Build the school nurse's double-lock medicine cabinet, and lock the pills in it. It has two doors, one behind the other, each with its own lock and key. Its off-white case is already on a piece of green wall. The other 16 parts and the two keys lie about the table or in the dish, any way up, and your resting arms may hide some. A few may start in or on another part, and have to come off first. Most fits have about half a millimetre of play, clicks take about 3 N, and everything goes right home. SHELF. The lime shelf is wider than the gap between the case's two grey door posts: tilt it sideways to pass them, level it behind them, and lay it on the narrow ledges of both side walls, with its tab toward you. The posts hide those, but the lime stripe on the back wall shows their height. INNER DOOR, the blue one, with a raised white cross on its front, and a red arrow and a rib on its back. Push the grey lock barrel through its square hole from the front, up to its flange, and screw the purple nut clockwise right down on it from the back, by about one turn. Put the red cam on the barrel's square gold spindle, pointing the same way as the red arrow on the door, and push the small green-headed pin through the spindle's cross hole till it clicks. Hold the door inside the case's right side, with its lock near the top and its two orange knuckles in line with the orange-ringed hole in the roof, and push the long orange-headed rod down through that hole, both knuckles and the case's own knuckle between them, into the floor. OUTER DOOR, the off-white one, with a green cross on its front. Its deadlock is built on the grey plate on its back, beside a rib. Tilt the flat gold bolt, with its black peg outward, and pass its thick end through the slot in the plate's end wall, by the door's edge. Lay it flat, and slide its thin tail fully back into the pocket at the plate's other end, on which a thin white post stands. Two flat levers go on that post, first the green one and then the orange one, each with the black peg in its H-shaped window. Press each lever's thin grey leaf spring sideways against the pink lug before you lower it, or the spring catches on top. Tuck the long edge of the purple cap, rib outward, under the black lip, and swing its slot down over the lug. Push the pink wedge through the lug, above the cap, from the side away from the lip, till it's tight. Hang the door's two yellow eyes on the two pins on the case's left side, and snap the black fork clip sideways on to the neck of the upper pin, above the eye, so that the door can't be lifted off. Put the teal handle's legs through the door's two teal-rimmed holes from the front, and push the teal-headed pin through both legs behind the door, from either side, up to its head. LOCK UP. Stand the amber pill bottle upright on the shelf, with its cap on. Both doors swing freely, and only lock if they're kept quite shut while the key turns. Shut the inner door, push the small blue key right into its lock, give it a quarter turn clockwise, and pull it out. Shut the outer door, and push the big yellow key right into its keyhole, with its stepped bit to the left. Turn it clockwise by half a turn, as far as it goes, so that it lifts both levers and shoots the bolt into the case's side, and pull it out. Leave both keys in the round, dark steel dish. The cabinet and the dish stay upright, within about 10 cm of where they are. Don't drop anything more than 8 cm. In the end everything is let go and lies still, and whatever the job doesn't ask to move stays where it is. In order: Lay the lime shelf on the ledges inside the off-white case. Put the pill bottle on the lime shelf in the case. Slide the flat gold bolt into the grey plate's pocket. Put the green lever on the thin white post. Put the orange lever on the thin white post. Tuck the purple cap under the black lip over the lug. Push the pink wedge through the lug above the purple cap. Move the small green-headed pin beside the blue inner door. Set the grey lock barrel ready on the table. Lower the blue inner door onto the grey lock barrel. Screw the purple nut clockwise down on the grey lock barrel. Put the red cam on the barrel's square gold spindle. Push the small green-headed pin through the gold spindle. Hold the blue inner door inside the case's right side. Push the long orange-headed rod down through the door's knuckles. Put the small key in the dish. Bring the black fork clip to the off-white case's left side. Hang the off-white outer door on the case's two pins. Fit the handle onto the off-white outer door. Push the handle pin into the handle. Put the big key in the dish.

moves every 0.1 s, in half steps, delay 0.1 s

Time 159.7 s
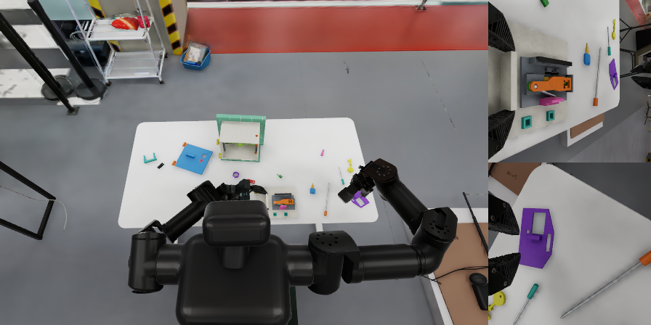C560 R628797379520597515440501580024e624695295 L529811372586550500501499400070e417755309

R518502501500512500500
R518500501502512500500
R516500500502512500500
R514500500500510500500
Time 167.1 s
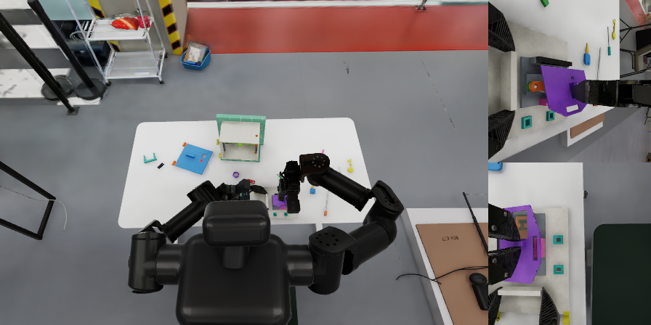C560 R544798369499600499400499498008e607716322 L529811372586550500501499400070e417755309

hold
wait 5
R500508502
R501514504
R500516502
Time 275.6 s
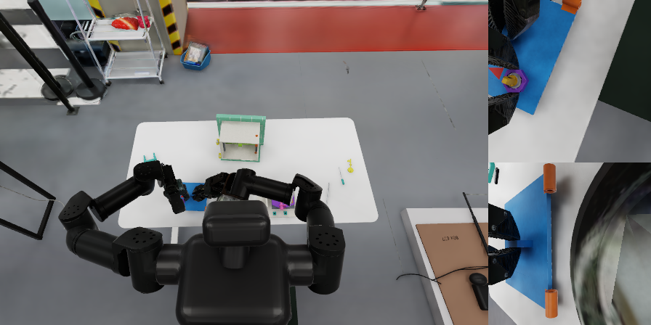C560 R437808379429570502497500400008e554734340 L425809372498600500406498466029e374714314

L500500502500536500490
L500500502500520500490
hold
hold
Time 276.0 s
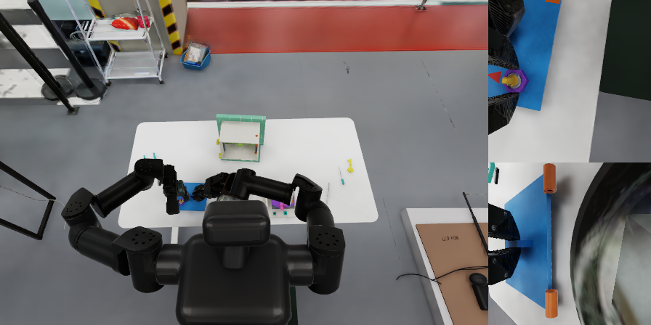C560 R437808379429570502497500400008e554734340 L425809372498600500401498483029e375714316

hold
L500500500500500498521
L500500500500502500521
L500500500500500500519
L498500500500500500509
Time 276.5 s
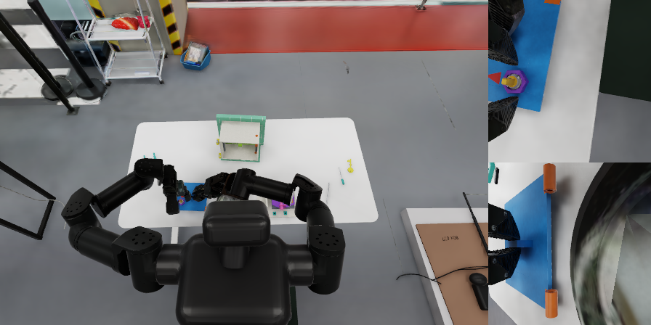C560 R437808379429570502497500400008e554734340 L426809372499600500401498484044e375714316

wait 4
L500498500
hold
L500498502500486502500
L500498502500472502500
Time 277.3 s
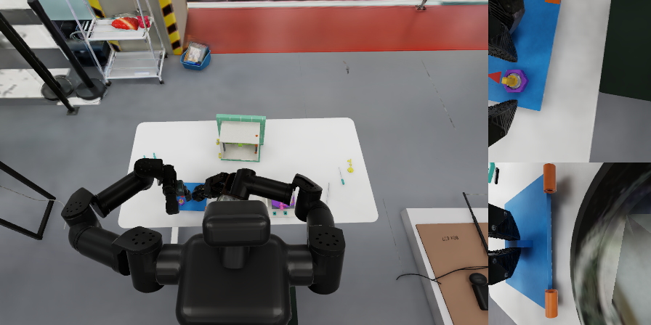C560 R437808379429570502497500400008e554734340 L425809372498600500402498482050e375714316

L501500496500448500500
L501500496500426500500
L503500492500420500500
L505500491500420498500
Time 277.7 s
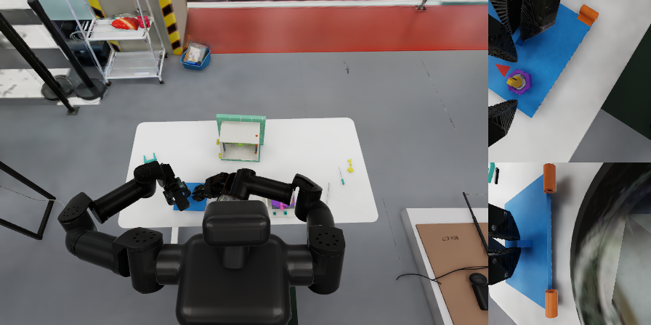C560 R437808379429570502497500400008e554734340 L425809374498600500419498441050e373714312

L505500491500420498500
L505500493500420500500
L511500492500456498500
L511502492498492498500e505516495
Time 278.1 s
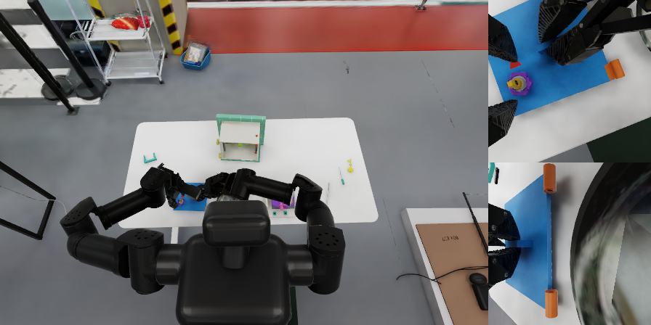C560 R437808379429570502497500400008e554734340 L424809373498600499463499407050e374718310

Le503510494
L504502497
hold
hold
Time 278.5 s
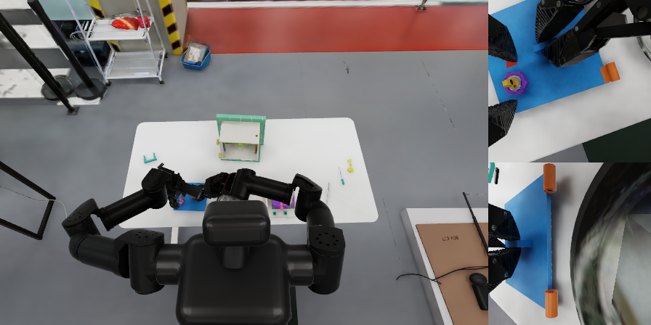C560 R437808379429570502497500400008e554734340 L425809372499600499465498406050e374720309

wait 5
L500500498500496498500
L499500496502490498500
L498500498502494500460
L500500498500498500460
L500500500500500500460
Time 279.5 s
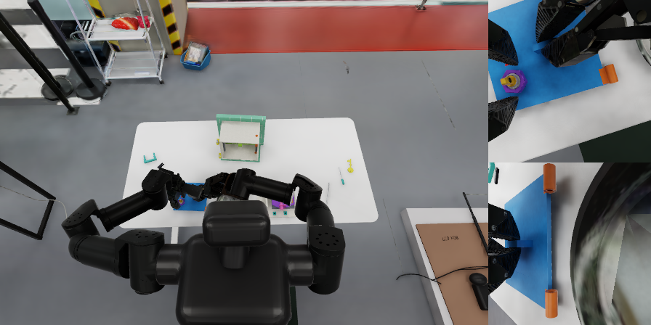C560 R437808379429570502497500400008e554734340 L425809372499600499468499405035e374720309

L500500498500500500471
L500500500500500500471
L500500500500500500471
L500500498500506500490
L500502500500512500490
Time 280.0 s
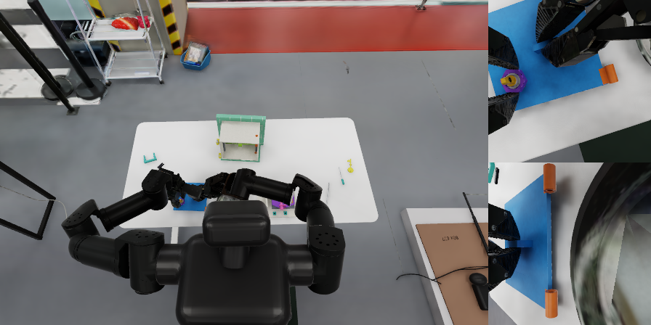C560 R437808379429570502497500400008e554734340 L425809372499600499468499405029e374719308

L500502500500534500490
L500500500500554500490
L498500500498560500490
L498500502498560500490
